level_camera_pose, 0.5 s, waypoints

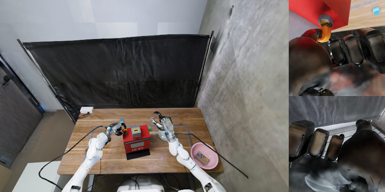R 78 846 632, -80 -3 61, -34 85 -40, 41, tips 1 -132 245, 2 -183 245, 13 -140 144, 30 -147 140, 45 -146 122. L -147 1021 614, 59 79 14, -23 0 97, 9, tips -35 149 234, -36 166 233, -17 145 148, 0 151 137, 18 158 128. Camera 1340, 0 71 71, 100 -1 0
R520712408420497561466585460041t500500500i500500500m500500500r500500500l500500500 L463755404559579514477500597009t500500500i500500500m500500500r500500500l500500500

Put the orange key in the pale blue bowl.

R520712408421498561467585460044 L463749404559579514477499597000
